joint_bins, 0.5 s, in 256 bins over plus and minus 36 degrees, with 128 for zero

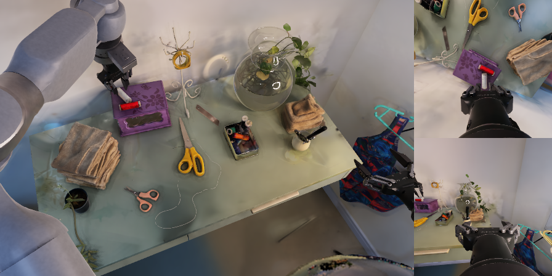R joints -105 58 71 133 42 -33 -23, 422 -341 129, 93 26 -26, 27 -96 0, 102. L joints 125 57 -70 -63 -20 -27 69, 643 324 132, 17 8 -98, -67 74 -6, 28. Camera 38 94 846, 52 -2 -85, -3 -100 0

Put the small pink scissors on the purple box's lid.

128 128 128 128 128 128 128 255 113 129 137 118 117 130 132 107
